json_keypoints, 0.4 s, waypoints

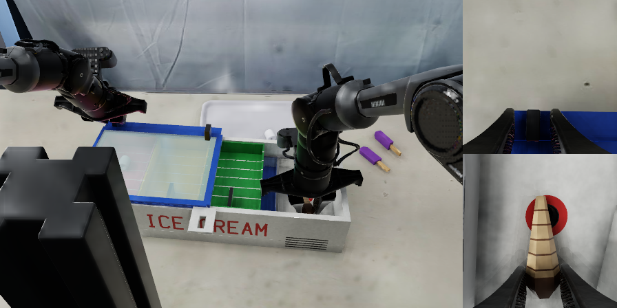R 324 -167 43, 10 -6 -99, 10 -99 7, 25. L 490 202 110, 57 -5 -82, -7 -100 1, 27. Camera -157 -48 592, 75 2 -66, 3 -100 0
{"right": {"points": [312.5, -159.8, 161.7, 322.2, -144.3, 41.0, 326.8, -189.4, 44.1]}, "left": {"points": [421.5, 208.0, 208.3, 487.9, 178.7, 109.8, 491.1, 225.9, 109.3]}}

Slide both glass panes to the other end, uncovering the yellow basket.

{"right": {"points": [311.7, -159.5, 214.4, 321.4, -157.0, 94.4, 323.6, -176.8, 95.9]}, "left": {"points": [421.6, 208.2, 208.4, 487.8, 178.2, 110.0, 491.3, 226.4, 109.4]}}
